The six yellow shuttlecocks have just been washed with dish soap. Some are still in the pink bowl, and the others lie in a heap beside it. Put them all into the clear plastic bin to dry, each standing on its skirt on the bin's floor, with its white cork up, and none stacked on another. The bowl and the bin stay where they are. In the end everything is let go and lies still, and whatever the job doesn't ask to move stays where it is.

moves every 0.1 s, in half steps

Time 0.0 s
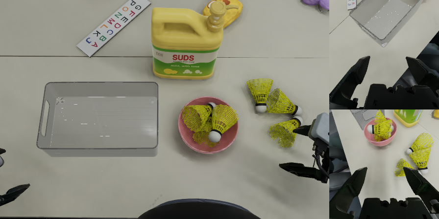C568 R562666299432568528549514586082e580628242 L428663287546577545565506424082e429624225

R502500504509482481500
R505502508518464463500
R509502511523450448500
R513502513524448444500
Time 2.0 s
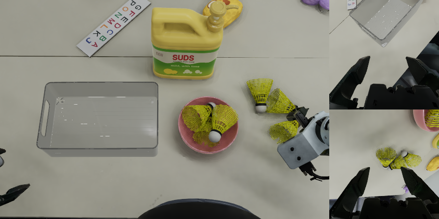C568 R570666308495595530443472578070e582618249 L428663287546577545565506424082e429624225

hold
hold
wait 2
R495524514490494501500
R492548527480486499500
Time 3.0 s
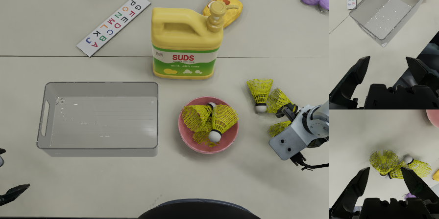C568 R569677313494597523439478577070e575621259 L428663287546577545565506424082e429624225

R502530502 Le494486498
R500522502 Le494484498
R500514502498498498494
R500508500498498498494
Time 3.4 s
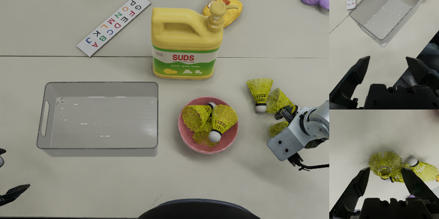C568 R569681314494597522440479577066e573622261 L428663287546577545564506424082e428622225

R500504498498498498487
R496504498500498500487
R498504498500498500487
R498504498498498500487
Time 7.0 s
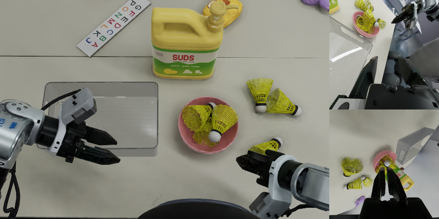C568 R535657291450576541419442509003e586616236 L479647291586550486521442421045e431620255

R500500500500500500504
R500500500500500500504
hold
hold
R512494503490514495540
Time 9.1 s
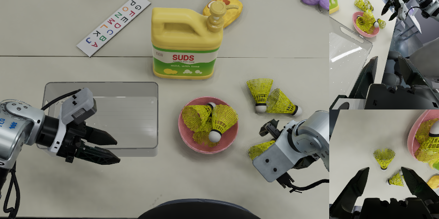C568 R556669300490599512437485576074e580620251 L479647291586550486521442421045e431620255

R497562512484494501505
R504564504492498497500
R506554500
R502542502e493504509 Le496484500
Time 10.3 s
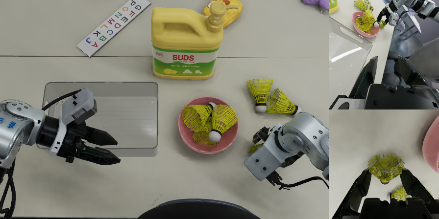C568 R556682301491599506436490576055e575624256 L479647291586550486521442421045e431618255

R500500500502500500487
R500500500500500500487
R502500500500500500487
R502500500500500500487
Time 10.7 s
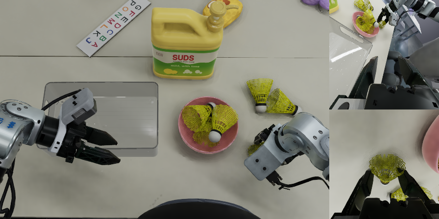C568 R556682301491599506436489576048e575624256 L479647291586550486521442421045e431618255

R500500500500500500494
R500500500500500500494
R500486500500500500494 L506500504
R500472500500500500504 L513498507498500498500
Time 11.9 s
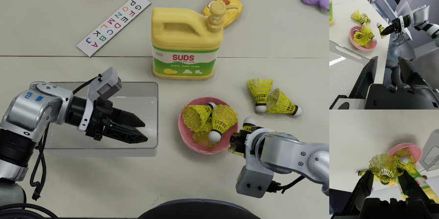C568 R538661301492592539403484516048e579617256 L493643300592536483513433427045e440621267

R416452498545426481500 L540492523487500489500
R414454496545428481500 L540492523489500489500
R416458498545428479500 L538494524489500489500
R422464495545428479500 L536494522489500489500
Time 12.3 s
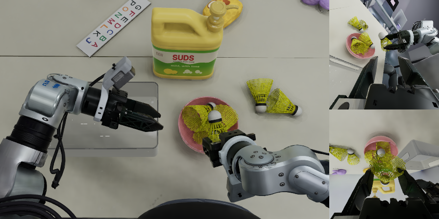C568 R523653301479580557405497469048e576617260 L500641304594528482508428431045e446622272

R440474498545428479500 L527494518489500489500
R452480497545428479500 L523496510491500489500
R474490502529454486500 L514498505493502492500
R490494503515478491500 L508498499
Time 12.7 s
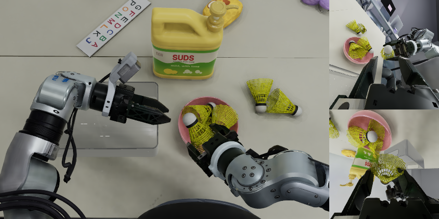C568 R516650301465570562422515439048e575616262 L502641307596521482504424435045e450622274

R498498502504496498500 L506498498
L506498496
L506500496
L506500496
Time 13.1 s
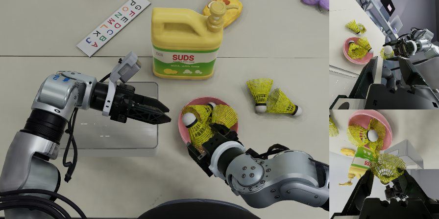C568 R516650301465570562423516438048e575616262 L503641307596521481504424435045e450622274

L506498498
L504498498
hold
hold
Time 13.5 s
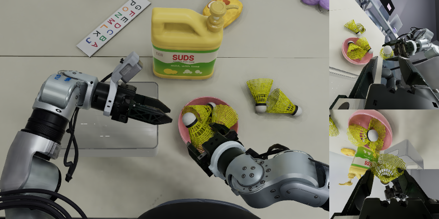C568 R516650301465570563423516439048e575616262 L503640306596521480503424435045e450622275

hold
hold
L520502497494498500500
L538506495490498501500
L548506493492498499500
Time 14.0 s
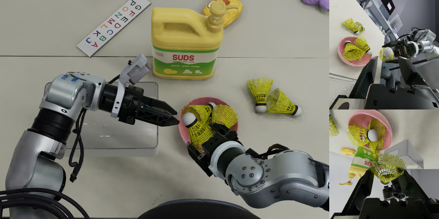C568 R516650301465569563423516439048e575616262 L507641306596521480504422437045e452623275

L544506493
L534502494498498498494
L524502496498498498494
L510500499498498498487
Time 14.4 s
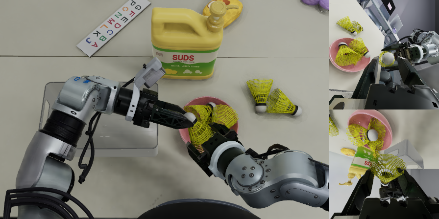C568 R516650301465569563423516439048e575616262 L513642305596521480504422438038e454625275

L504500500500498498487
L500500500500500498487
L500498500500500498487
L500498500500500498487
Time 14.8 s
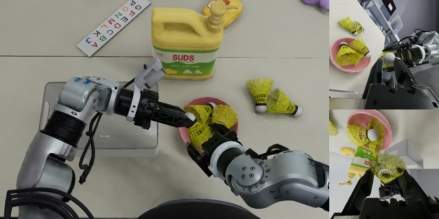C568 R515650301464569563423516438048e575616262 L513643305596521481505422438020e454625275

L502496498500500498488
L502494498500502498489
L502494498498502498494
L502496498498500498494
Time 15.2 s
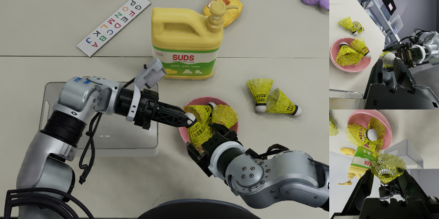C568 R515650301464569563423516438048e575616262 L513643305596521481505422438019e454625275

R502500500500500500516 L502496498498500498494
R502500500500500500516 L502496498500500498504
R504488494498506502511 L492500505504498504500
R505476486497512508500 L481508513509494513500
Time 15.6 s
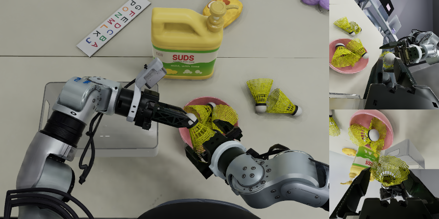C568 R516649301466569564421516440063e575615262 L513641304596520480503422438019e454625275

R508454495488532523500 L465512520514490523500
R511438511482550535500 L454516527518488529500
R538446532477564542500 L442518532520486531500
R565464542475570544500 L436520534520484531500
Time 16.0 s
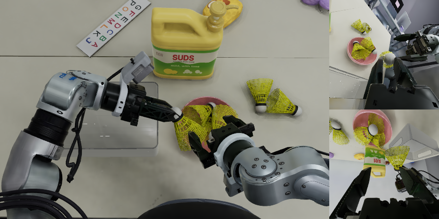C568 R520640303472570566406495465063e576614260 L505643308593534488517429432020e450622274

R583484547475572546500 L432520535520486531500
R583494545477570548500 L430520535520486531500
R585506542479570548500 L426518535520486531500
R583508541481570547500 L422518535520486531500
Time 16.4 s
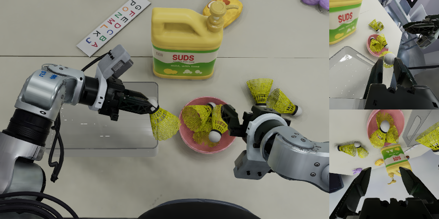C568 R536641311483574565406469511063e581614254 L494645313587549499533440427020e445618273

R583516539481570547500 L422516535520486531500
R583522537479572546500 L416516536522486533500
R581528535479572546500 L412516536520486533500
R578532531479572546500 L410516536520486531500
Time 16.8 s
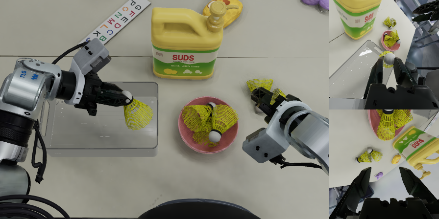C568 R548646316490578562426453548063e582617251 L483646318579560509544454423020e442615271

R578540527479572546500 L408516536520484531500
R576544525479572546500 L404514537520484531500
R572550523479572546500 L400514535520484533500
R568554522479572546500 L396516533520484533500
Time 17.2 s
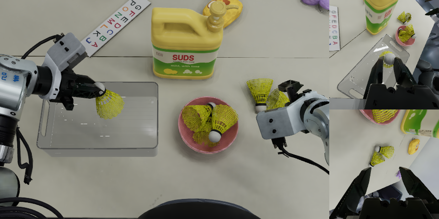C568 R562656320494584553473447581063e579622252 L467648324566571524557472423020e439613269

R557558518479572546500 L396510531520484533500
R549558519479572544500 L398510527520484533500
R533546518479572544500 L417508514518484533500
R519538515479572544500 L434502504520484533500
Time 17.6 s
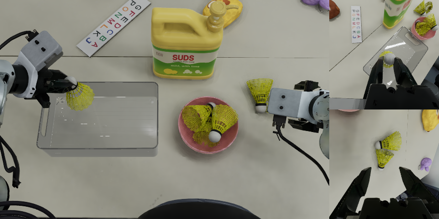C568 R568666324492589544523458588063e574626256 L453649327552578536566491425020e436611266

R514518505486548529500 L464498500514490523500
R508506501493524513500 L482496503509494511500
R504496502 L486498505504496506500
R498494504 L484500505502496504500
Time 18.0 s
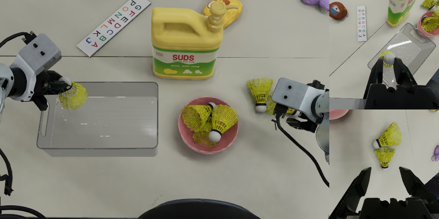C568 R570668324491591541541466585063e572627259 L451649327547579540567498426020e434611264

R496492504 L482502503502496504500
R496492504 L482502503502494504500
R496494504 L488502503
R496496502 L492500503
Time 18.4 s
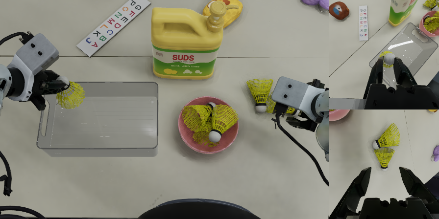C568 R570667324491591541541466585063e572626259 L450649327546579541568499427020e434611264

L494500500
L496500500
hold
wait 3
R497508508498502496500 L498520498
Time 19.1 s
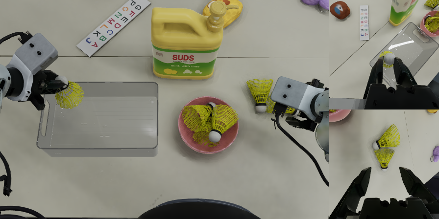C568 R569667324491591541540466585063e571626259 L449649327545579542569499428020e434611264

R491518515496502494500 L496540496496500498500
R491530519493506490500 L500554498
R491538515491506489500 L504560500
R495546516493504490500 L502562500
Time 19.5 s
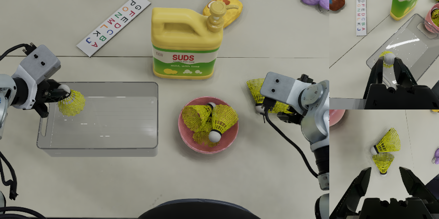C568 R566671328495592539541466585063e567626264 L448658327545579541569497428020e435615264

R505552516496504494500 L502556502
R505552514 L504550502
R503546510 L504546500
R500534506 L504536500
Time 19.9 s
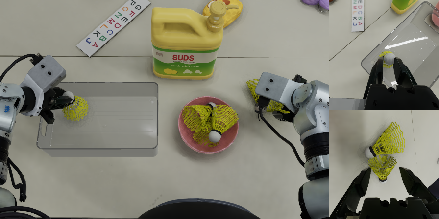C568 R567678331497592539542466584063e561625268 L448667327545579541569498428020e437619264

R500528502 L504528500
R502518498 L502520500
R500512496 L504516498
R498506498498496498494 L504512498500502500518
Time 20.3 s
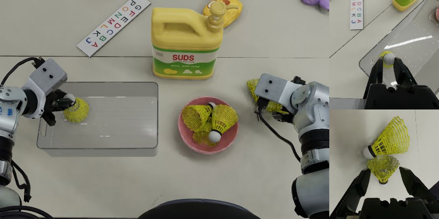C568 R568680332498592539542466584062e558623270 L448669327545579541570498428022e438621265

R498506498498496498494 L506508498500502500518
R498506498498498498487 L508506499500502500511
R496504498498498498487 L508504499
R496502498500498498487 L508504497
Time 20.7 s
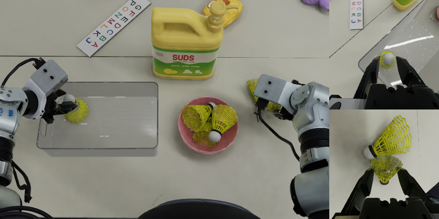C568 R567681331498592538542466584049e558623271 L448670327545579542569499428036e438621264

R498500500500498498487 L506502498
R498500500500498500487 L504502500
R502502498498500500494
R500502500500500500494
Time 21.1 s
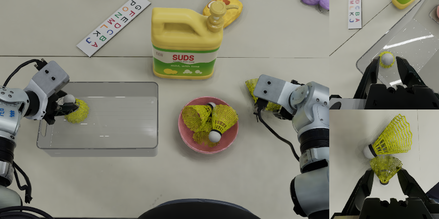C568 R567681331498593538541466585048e558623270 L449671327545580541569498428036e437621264

R506488498500500500494 L498482498506504500500
R512476497500500500504 L494468494510506499500
R519456489497504516500 L498442496532516498500
R523442482496508534500 L508424499552522497500
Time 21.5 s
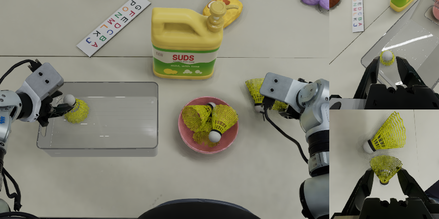C568 R570676330495593536543469585048e562623268 L447666325546576546565506424036e434620260

R496432470494516559500 L544418499570530495508
R454428467493516573500 L584416500580536493508
R426424473491518581500 L606418495586540492505
R418422479492520583500 L604422491586538492500
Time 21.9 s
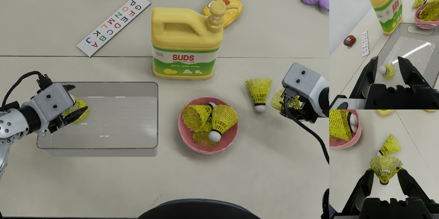C568 R564665324462587533559496580048e569623264 L459656323559551562550538422044e430622249

R417426482492522583500 L601430485586538494500e510546471
R417426482492522583500 L601440479584536496500e521556485
R415422486492522583500 L593444478584536498500
R413422488490522585500e505518484 L590452474582536500500
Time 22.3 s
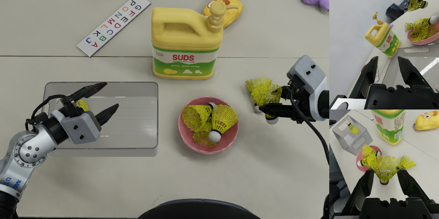C568 R551655321434566534564526572048e569625262 L475648321572521566538568437044e432630246

R415422490490522583500e499522484 L588462472578534501500
R413422490490520583500 L590470466576534501500
R413418492492520583500 L592474464574536501500
R419418493490522583500 L588476466576536501500
